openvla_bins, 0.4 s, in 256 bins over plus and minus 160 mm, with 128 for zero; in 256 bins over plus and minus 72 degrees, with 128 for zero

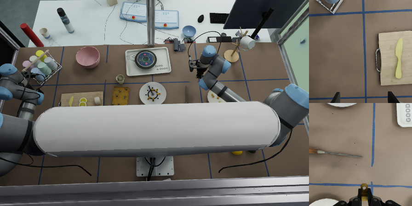R 333 -205 1458, -1 37 93, -7 -93 37, 15. L -820 -33 1323, -3 49 87, 100 1 2, 88. Camera 1438, 1 -37 -93

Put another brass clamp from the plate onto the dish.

128 128 129 128 128 128 1 128 128 128 128 128 128 255
